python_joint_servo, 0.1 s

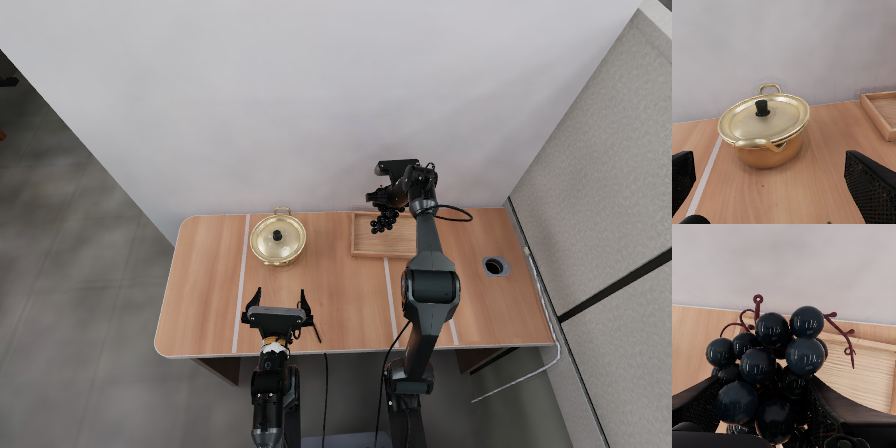R joints -8 106 -96 12 63 -13, 452 -135 188, 41 17 -90, 14 -98 -12, 51. L joints -1 8 -1 -7 12 13, 192 150 158, 97 0 -25, -2 -99 -11, 100. Camera -139 18 981, 55 -1 -84, -1 -100 0
right.servo_j([-0.141, 1.854, -1.681, 0.215, 1.098, -0.228])
right.gripper.move(0.051)
left.servo_j([-0.015, 0.145, -0.024, -0.121, 0.218, 0.224])
left.gripper.move(0.100)

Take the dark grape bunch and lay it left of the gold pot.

right.servo_j([-0.069, 1.781, -1.626, 0.210, 1.049, -0.129])
right.gripper.move(0.011)
left.servo_j([-0.083, 0.274, -0.063, -0.129, 0.078, 0.229])
